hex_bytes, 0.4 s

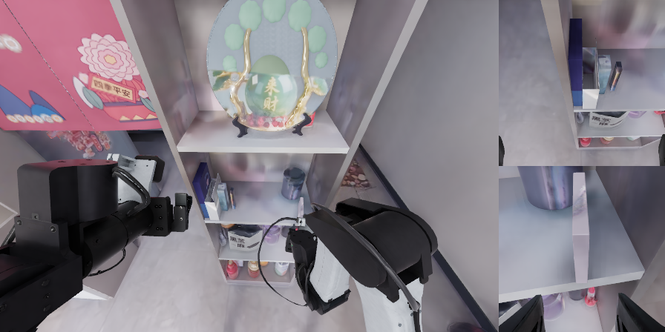R 166 582 308, 18 43 89, 98 0 -20, 46. L -186 298 226, 5 58 81, 100 0 -6, 97. Camera 630, -2 67 74, 100 3 0

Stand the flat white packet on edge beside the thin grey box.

89C8139AD80D8157FE93480080080080080080000F
